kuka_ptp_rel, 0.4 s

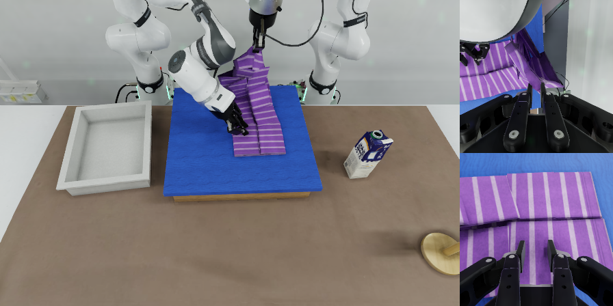R joints 5 -3 34 -134 54 146 -92, 404 15 124, 1 59 -81, 100 0 1, 32. L joints -40 -13 -9 -103 -15 81 45, 258 46 352, -28 -4 -96, -96 3 27, 15. Camera 1051 -45 882, -58 1 -81, 0 100 1

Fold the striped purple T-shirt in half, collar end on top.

R: PTP_REL {A1 0.00, A2 -0.06, A3 -0.08, A4 0.08, A5 -0.35, A6 -0.24, A7 0.23}
R: GRIP(32.3)
L: PTP_REL {A1 2.41, A2 10.31, A3 1.67, A4 11.62, A5 0.20, A6 -4.69, A7 -0.96}
L: GRIP(0.0)
